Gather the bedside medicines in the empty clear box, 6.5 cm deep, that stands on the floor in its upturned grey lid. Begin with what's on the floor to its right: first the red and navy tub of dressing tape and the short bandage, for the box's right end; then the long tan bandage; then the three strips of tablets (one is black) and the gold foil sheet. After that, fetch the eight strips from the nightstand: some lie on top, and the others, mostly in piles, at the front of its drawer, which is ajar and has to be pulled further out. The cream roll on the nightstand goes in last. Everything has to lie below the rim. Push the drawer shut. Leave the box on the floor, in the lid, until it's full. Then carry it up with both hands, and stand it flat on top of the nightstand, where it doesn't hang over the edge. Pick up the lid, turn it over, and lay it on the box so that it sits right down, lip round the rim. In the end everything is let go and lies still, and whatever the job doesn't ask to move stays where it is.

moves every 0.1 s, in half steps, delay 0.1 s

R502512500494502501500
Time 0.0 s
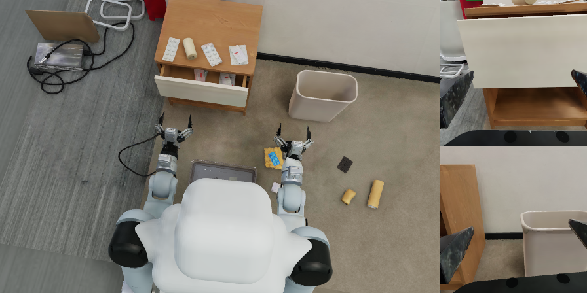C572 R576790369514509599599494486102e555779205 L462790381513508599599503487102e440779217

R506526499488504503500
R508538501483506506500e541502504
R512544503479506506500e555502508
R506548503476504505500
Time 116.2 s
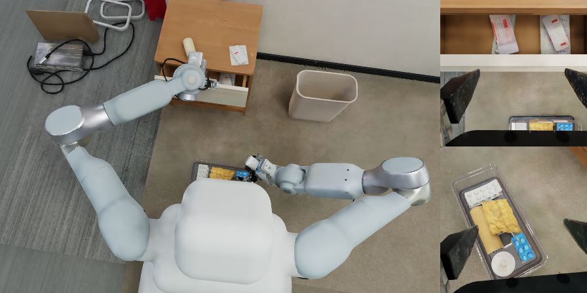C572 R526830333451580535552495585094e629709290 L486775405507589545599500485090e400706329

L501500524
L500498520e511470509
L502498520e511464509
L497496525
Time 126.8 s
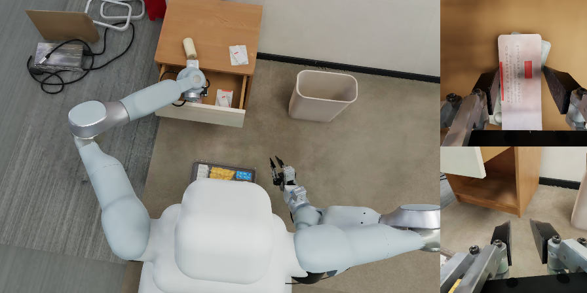C572 R557812339472541587595500530023e639716261 L478810406499595530600501501048e408711333

L498424502
L503404506506500499490
L503394508510500499490
L504394502512502499490
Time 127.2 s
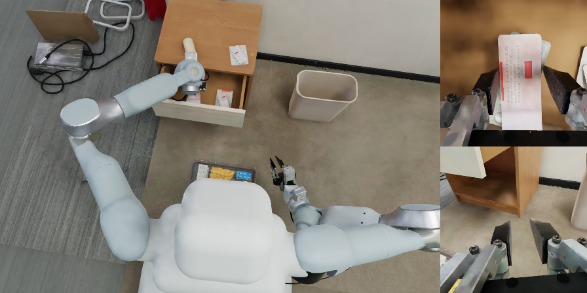C572 R557812339472541587595500530023e639716261 L478793407499595533600501501048e405705332

L504392504512502499490
L502394502512502499490
L502434502508500499490
L502480500
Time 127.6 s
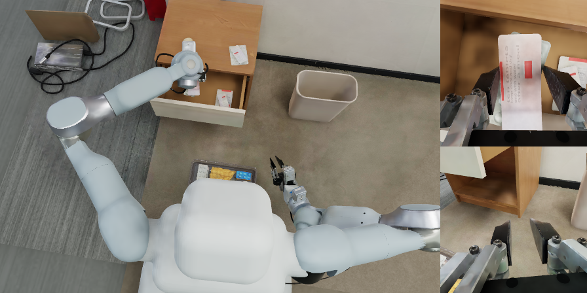C572 R557812339472541587595500530023e639716261 L478774408500592540600500501048e402699331

L500510498
L500512498
L500500500
L500500500
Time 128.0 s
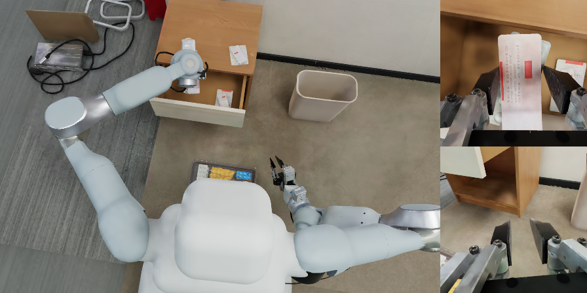C572 R557812339472541587595500530023e639716261 L478774408499592540600500501048e402698330

hold
hold
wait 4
L498502486
L499502474
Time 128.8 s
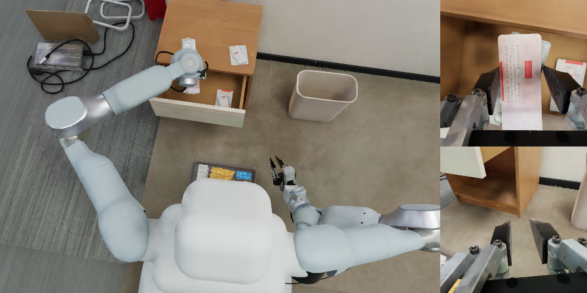C572 R557812339472541587595500530023e639716261 L478774408499592540600500501048e401698330

L497500456
L498500446
L497500440
L499500438
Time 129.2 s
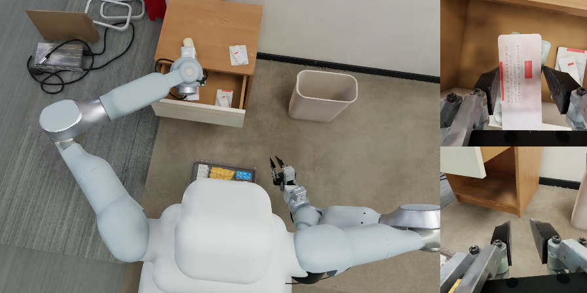C572 R557812339472541587595500530023e639716261 L478774399499592540600500501048e398698328

L499500438
L499500438e478486482
L497500438e480484482
L497498438
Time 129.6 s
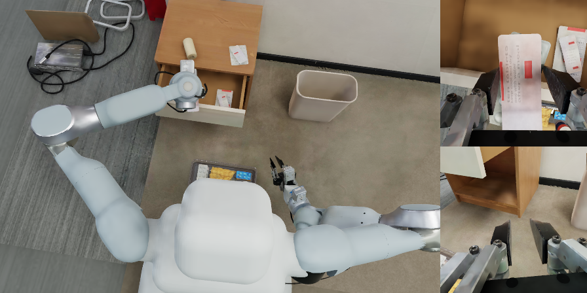C572 R557812339472541587595500530023e639716261 L478774387499592540600500501048e394697324

L497500436
L497500436
L497504438
L497508438498502500490
